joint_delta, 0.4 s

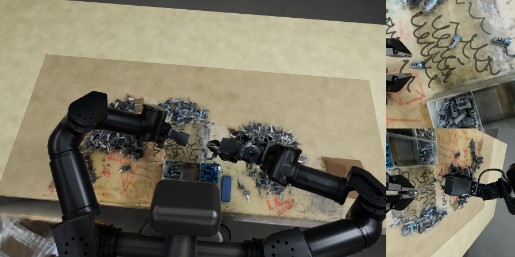R joints -79 -71 104 -133 -51 19 4, 376 -79 193, 35 73 -58, 93 -26 24, 6. L joints -103 25 -134 -105 48 42 -31, 417 139 62, 0 0 -100, -96 27 -1, 28. Camera 29 -14 1200, 38 1 -93, 9 -100 2

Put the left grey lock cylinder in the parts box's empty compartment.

R500500500500500500500494 L519493498516495499506501
